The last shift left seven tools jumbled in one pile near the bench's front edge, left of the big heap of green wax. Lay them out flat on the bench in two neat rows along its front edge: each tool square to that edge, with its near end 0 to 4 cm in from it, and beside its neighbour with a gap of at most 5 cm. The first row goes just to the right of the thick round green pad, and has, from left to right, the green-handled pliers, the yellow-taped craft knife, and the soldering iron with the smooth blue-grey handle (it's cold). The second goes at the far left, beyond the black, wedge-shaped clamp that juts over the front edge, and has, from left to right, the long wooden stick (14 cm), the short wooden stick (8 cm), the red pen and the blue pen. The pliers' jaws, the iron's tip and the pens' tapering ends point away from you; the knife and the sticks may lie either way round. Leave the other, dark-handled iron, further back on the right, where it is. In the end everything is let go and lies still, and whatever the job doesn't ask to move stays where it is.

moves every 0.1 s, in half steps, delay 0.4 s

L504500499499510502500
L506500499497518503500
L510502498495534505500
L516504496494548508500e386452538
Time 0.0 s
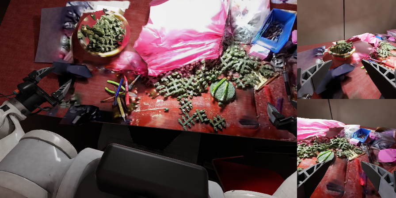C575 R616665289491558581599498512080e566654189 L418666318561527575578501437080e423648206

L518502498493560512495e365434562
L520512491488570517495
L521508493490574519494
L520504497497572519500e384372621
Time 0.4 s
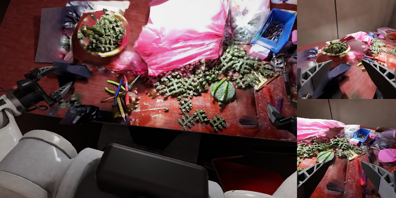C575 R616665289491558581599498512080e566654189 L422665317579532553555502417079e408642215

L520512491495572522494
L519518487494572524495
L522514488500574527494e479330666
L520514489505572528500
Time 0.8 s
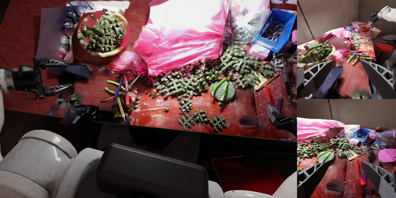C575 R616665289491558581599498512080e566654189 L426664317590542512512504401073e389625233

L520512489510572531492e564326668
L531522482511580536494e578390635
L559526481522556538487
L571526487535530541489
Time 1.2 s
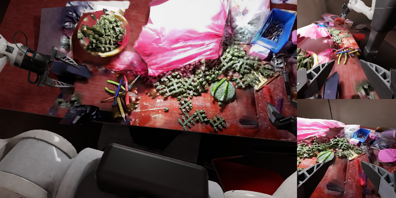C575 R616665289491558581599498512080e566654189 L432665316579555472463506407066e381596262

L574514492531488536488
L565512494526454531493
L550512492518438522492
L544508493515434519495e469540448
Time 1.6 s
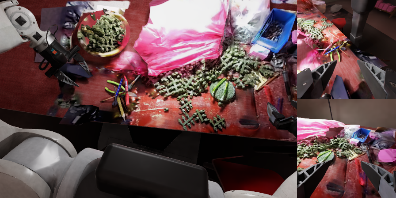C575 R616665289491558581599498512080e566654189 L440672314542581458429500429051e388577278

L536510495509432518494
L535508493506434517500
L530510495502432516495
L531510490498432515500
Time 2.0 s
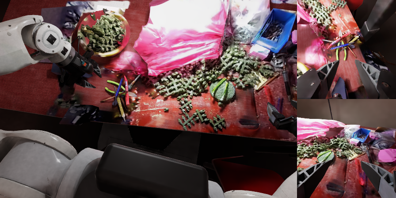C575 R616665289491558581599498512080e566654189 L450675314534593488467500406041e383578270

L524514490494432516495
L522518488492432518500
L520520489490424517495e553462582
L519520487486416520500e572448593
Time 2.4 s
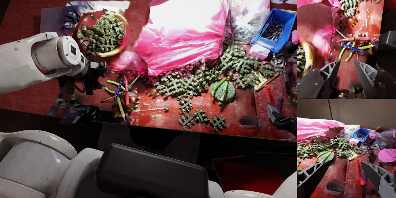C575 R616665289491558581599498512080e566654189 L456677314524597506520501402035e382583269

L515520486482404521500e585446596
L507522488479394524500e591452593
L502522489479400524500e583466578
L502518489481412521500e569480563
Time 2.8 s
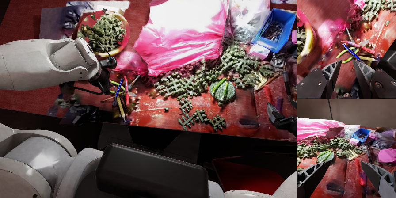C575 R616665289491558581599498512080e566654189 L461679314516598509555498417029e389579280

L502512493487442515495e544492539
L504506501495476505495
L500504502498490500500
hold
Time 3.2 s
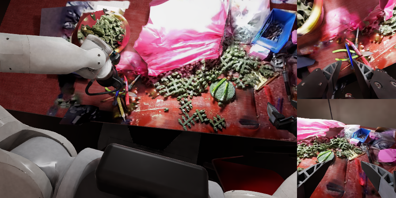C575 R616665289491558581599498512080e566654189 L464682312503600502593498462029e399573291

hold
hold
L509512504500498500500
L520524505500496500500
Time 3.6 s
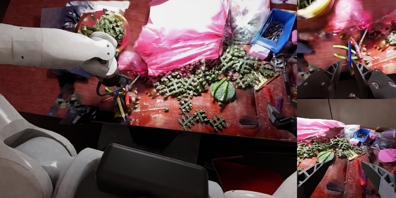C575 R616665289491558581599498512080e566654189 L464683312500600500596500472025e404573295

L521532503
L515536501500498500500
L508530500
L504522499
L502514500
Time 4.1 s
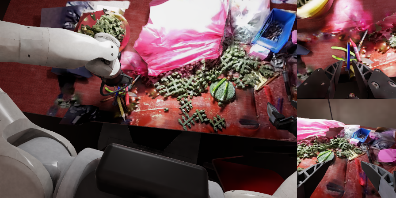C575 R616665289491558581599498512080e566654189 L467686313500600500597500474025e407574298

L500510500
L500510500
L500512500
L500512500
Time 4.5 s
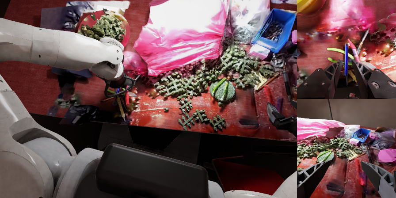C575 R616665289491558581599498512080e566654189 L468691313500600500597500475025e410577300

L500510500e514494507
L500510500e516492506
L499508502
L500504502500500500475
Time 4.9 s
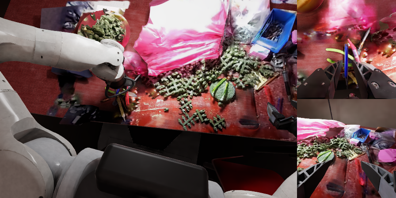C575 R616665289491558581599498512080e566654189 L468693313500600500597500475025e411577301

L500502500500500500475
L500500500500500500489
L500500498500500500492
L500500500500500500492
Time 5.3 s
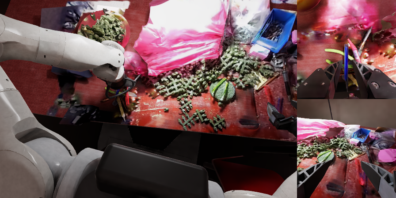C575 R616665289491558581599498512080e566654189 L468695313500600500597500475011e412577302

L500500498500500500492
L500494498
L500486498
L500466498
L502450500
L502446501
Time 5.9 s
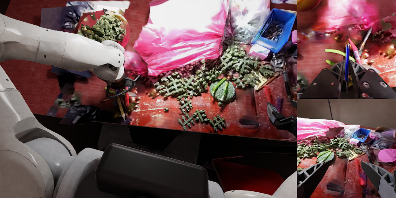C575 R616665289491558581599498512080e566654189 L468694313500600500597500475009e412576301

L502448501
L502468501
L504488501
hold
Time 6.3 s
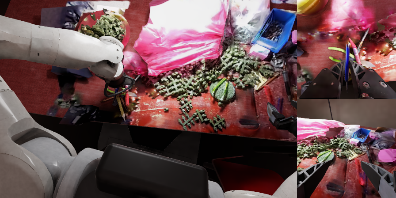C575 R616665289491558581599498512080e566654189 L468686313500600500597500475009e410573299

hold
hold
hold
hold
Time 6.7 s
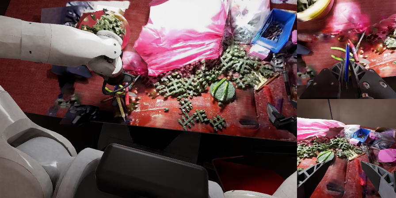C575 R616665289491558581599498512080e566654189 L468682313500600500597500475009e408571297

hold
L492498500500510500492
L483498498500520500492
L468496495502534500492
L457496494501548498492
L446494491501560498492
L436494489501568498492
L435494487500572498492
L435496487501572498492
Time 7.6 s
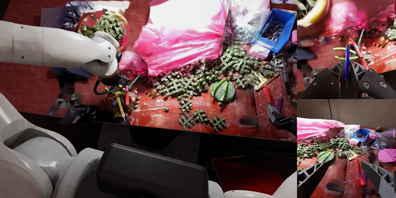C575 R616665289491558581599498512080e566654189 L462681312500600502587500451009e401572292

L431496488501576496492e465470432
L416496484500588498492e488426441
L401498481498598500492e508398451
L385500475497608505492e523388459
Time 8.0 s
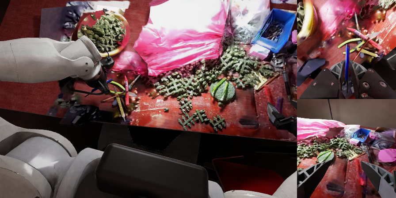C575 R616665289491558581599498512080e566654189 L451680311504600503554500416009e390575280

L374502473496606507492e529400468
L379504478496594507492e527426477
L402510485497578503492
L419514489498572500492
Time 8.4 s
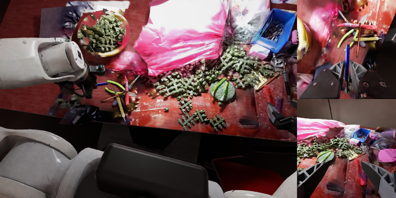C575 R616665289491558581599498512080e566654189 L442681310510599502503502400009e389566273

L420516491498570500492
L421518490496572501492
L421520490496572501492
L424522492496572501492
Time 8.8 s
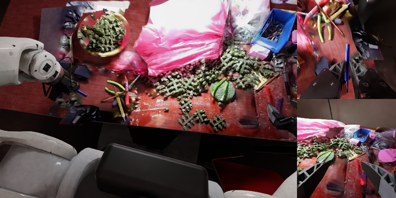C575 R616665289491558581599498512080e566654189 L422682307509599495441501419009e393554270

L425526489496570501492
L427526489496570501492e474534488
L436530491496562501492e475536490
L446532497498552500492
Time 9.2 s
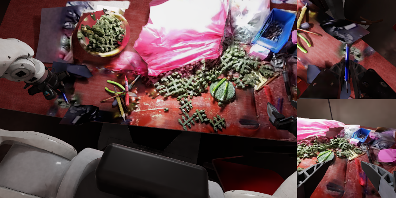C575 R616665289491558581599498512080e566654189 L406687305504599489404500471009e392556270

L466542496498530500492
L484550496498510500492
L495542497
L494532499
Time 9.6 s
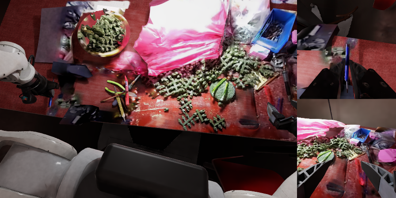C575 R616665289491558581599498512080e566654189 L394693304498599486401500513009e388563269

L494522501
L494516501e502508508
L494510501e505502511
L493506498
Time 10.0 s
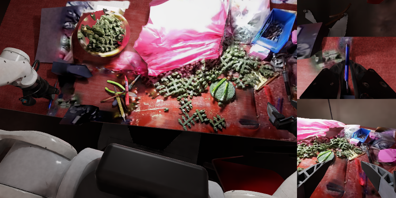C575 R616665289491558581599498512080e566654189 L394700303499599486401501516009e386569270

L494502499500498502514
L494500501500498502514
L494500501500500502511
L494500501
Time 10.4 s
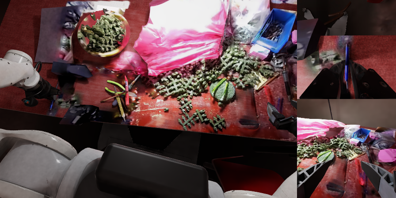C575 R616665289491558581599498512080e566654189 L394703303498599485401501516009e385571271

L494500501
L494500499
L494500501
L496500501
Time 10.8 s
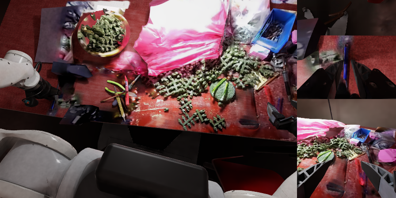C575 R616665289491558581599498512080e566654189 L394703303498599486401501516022e385571271

L496500499
L496500499
L496500499
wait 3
L498484500
L498470500
L511444502500504500500
L518424500502508500500
L562428501504532499500
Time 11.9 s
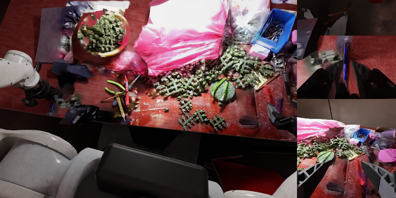C575 R616665289491558581599498512080e566654189 L393702303497599486401500516022e386569271

L600444498506552499500
L627456498507560494500
L628462500507560494500
L630476499507562494500
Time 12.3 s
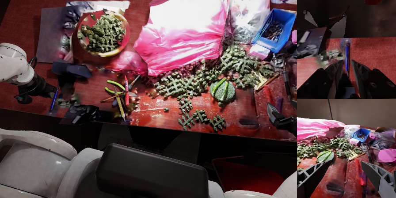C575 R616665289491558581599498512080e566654189 L401687303495599488405499531022e392557271

L631486499504564493500e524502539
L632502494502564493500e531514560
L631514495502564493500
L613520489501554494500
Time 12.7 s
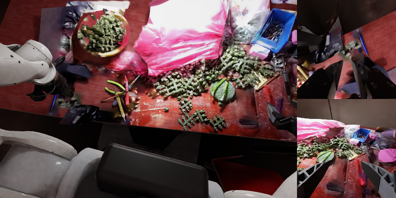C575 R616665289491558581599498512080e566654189 L423681304494600495424499565022e396553273

L593522492501546494500
L562518493499532496500
L540512494500520498500
L520506499500510498500
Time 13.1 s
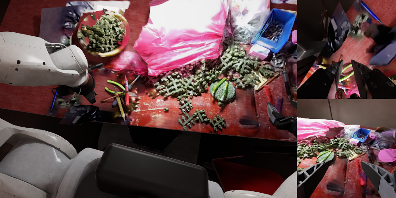C575 R616665289491558581599498512080e566654189 L450683304498600500462499592022e403556285

L506502501
hold
hold
hold
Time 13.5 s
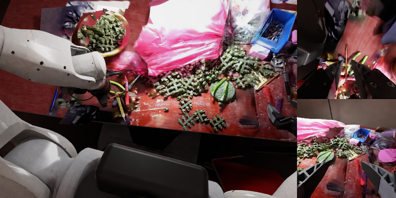C575 R616665289491558581599498512080e566654189 L457685303500600500474500597022e408558292

L498516499
L495532497
L495546495
L497550495500502502500
L497544495
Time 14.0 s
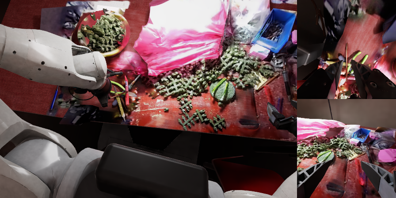C575 R616665289491558581599498512080e566654189 L457686303500600500475500597022e409560293

L499534496
L500524500
L500518500
L500512500
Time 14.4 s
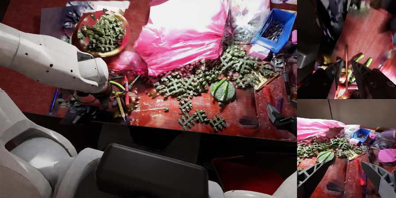C575 R616665289491558581599498512080e566654189 L457695303500600500475500597022e411565297

L500508500
L500504502500500500478
L500500502500500500478
L500500502500500500491
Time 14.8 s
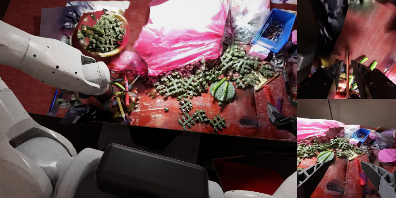C575 R616665289491558581599498512080e566654189 L456699302499600500475500597022e413568299

hold
hold
hold
L500492500
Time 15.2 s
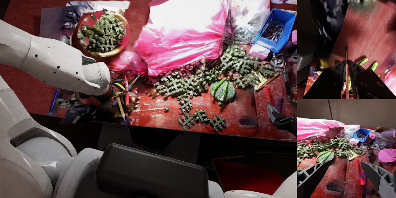C575 R616665289491558581599498512080e566654189 L456699302499600500475500597005e413568299

L500484500
L500466498
L500452498
L502446500
L502448500
L502470500
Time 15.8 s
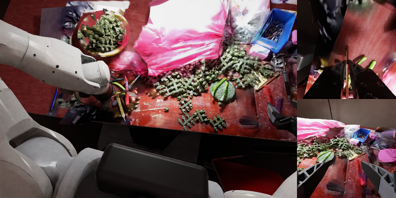C575 R616665289491558581599498512080e566654189 L456695303499600500476500597004e412565297

L500490500
L499500496
L499500496
L499500496
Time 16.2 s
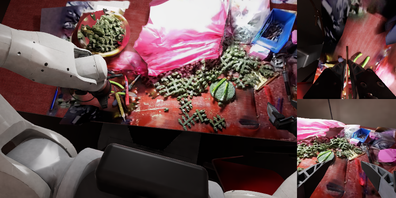C575 R616665289491558581599498512080e566654189 L457687303499600501476499597004e410560293

L499500496
L499500496
L501500496
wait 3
R485500499498490499500 L491498498500498500496
R469500499496480499500 L482496500500494502496
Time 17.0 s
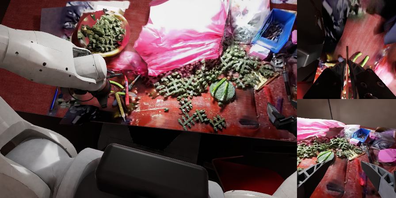C575 R616665289491558581599498512080e567653189 L457687303499600500475500597005e409559292

R444502499489464498500 L466492502499488504496
R425502498484452496500e570448464 L453488503499482504496
R406502496483438490491e590430465 L439484503497476505496
R392508489478428485491 L431482503498474507496
R387506491479424482490 L428484507498472509496e487472464
R386500495485424481494 L428486507498472507496e497470470
